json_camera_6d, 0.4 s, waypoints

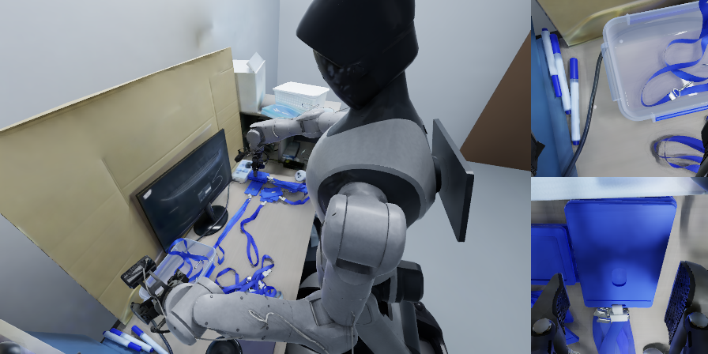R -45 -29 1357, 0 79 61, 30 -58 76, 76. L -294 311 639, -66 20 73, 55 -53 64, 121. Camera 856, 0 -79 -61
{"right": {"position": [-0.045, -0.029, 1.357], "rotation": [-0.955, -0.183, 0.235, 0.297, -0.583, 0.756], "gripper": 0.076}, "left": {"position": [-0.294, 0.311, 0.639], "rotation": [-0.516, -0.823, -0.237, 0.551, -0.530, 0.645], "gripper": 0.121}}

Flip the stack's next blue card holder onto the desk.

{"right": {"position": [-0.051, -0.021, 1.366], "rotation": [-0.952, -0.187, 0.242, 0.306, -0.580, 0.755], "gripper": 0.076}, "left": {"position": [-0.294, 0.311, 0.639], "rotation": [-0.516, -0.823, -0.237, 0.551, -0.530, 0.645], "gripper": 0.121}}
